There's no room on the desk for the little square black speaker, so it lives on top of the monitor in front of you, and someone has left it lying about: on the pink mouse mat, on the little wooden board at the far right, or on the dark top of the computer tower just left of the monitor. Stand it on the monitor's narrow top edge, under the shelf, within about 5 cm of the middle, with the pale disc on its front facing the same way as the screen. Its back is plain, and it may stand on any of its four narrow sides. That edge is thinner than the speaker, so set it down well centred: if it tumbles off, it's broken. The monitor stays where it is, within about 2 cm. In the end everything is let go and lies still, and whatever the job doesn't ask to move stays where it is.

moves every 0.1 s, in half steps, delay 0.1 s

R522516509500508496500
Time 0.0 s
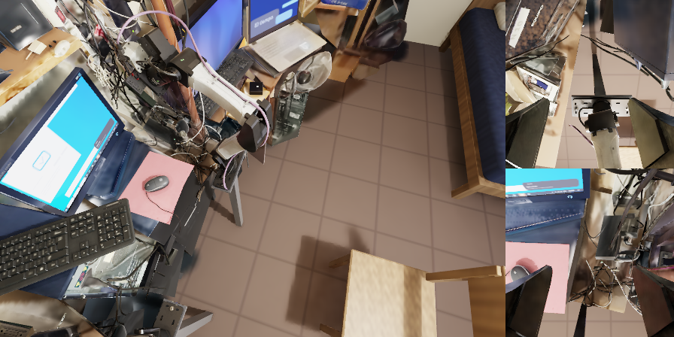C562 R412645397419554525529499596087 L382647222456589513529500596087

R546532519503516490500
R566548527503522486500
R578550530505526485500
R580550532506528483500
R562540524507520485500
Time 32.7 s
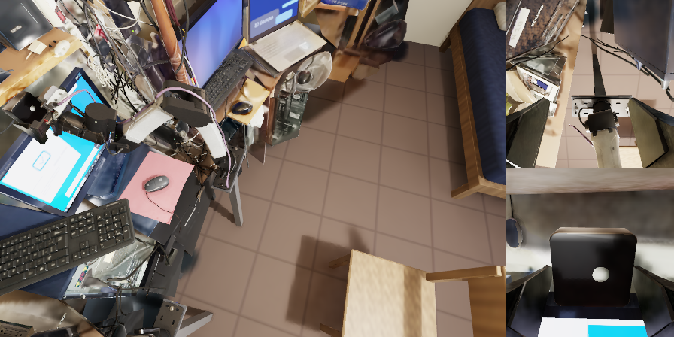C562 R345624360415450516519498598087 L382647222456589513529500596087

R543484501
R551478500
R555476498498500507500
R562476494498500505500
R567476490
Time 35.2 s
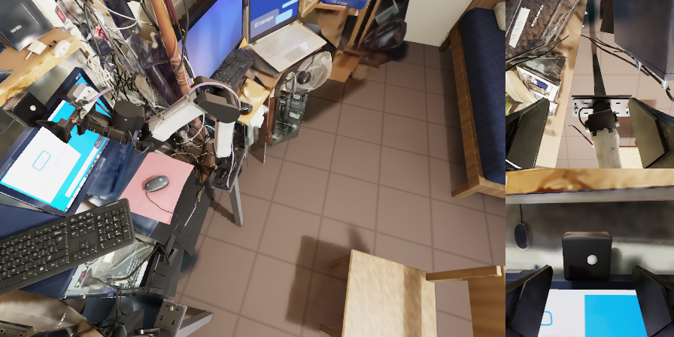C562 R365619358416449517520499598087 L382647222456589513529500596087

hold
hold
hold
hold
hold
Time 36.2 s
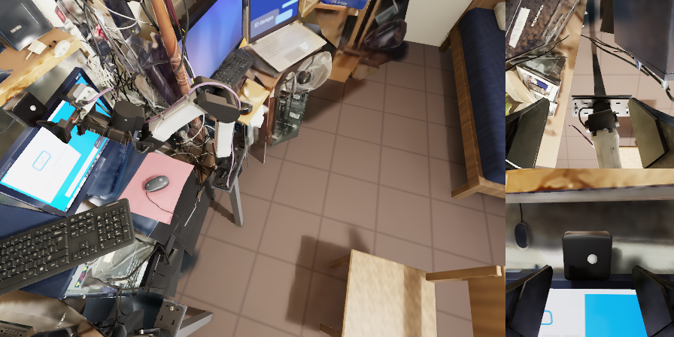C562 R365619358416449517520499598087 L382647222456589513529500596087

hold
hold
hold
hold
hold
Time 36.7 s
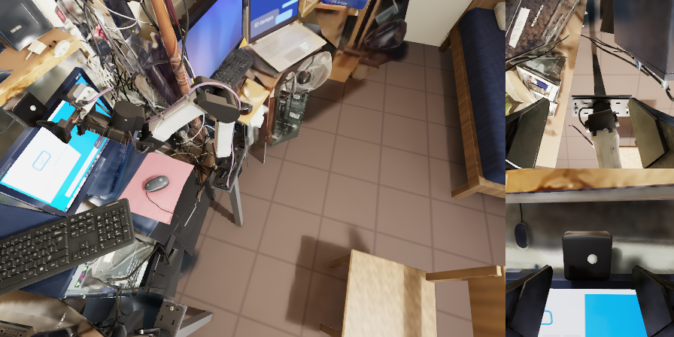C562 R365619358416449517520499598087 L382647222456589513529500596087

done
